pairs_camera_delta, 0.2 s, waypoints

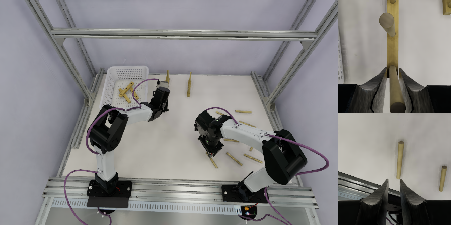R 203 206 906, -5 54 84, 87 -39 30, 16. L -36 -46 1052, 13 -35 93, 99 11 -10, 18. Camera 928, -1 -56 -83

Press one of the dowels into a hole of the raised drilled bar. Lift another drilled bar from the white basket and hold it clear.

R: position x=+16 y=+6 z=-6 rotation rx=-2.5 ry=+3.9 rz=-1.5 grip=-1 | L: position x=-2 y=+30 z=+41 rotation rx=+0.2 ry=-1.9 rz=-1.1 grip=-18
